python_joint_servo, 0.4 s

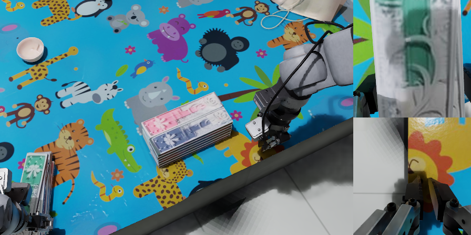R joints 10 53 -96 71 37 -19 -33, 442 -212 22, 0 12 -99, 100 0 0, 14. L joints -17 -54 118 -61 -108 17 9, 505 365 18, 16 -7 -98, -44 -90 -1, 71. Camera 100 200 1015, 45 -23 -86, -45 -89 0
right.servo_j([0.183, 0.934, -1.677, 1.244, 0.644, -0.327, -0.569])
right.gripper.move(0.014)
left.servo_j([-0.292, -0.939, 2.052, -1.068, -1.877, 0.293, 0.149])
left.gripper.move(0.071)

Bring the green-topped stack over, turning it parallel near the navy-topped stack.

left.servo_j([-0.292, -0.940, 2.050, -1.071, -1.877, 0.298, 0.149])
left.gripper.move(0.046)
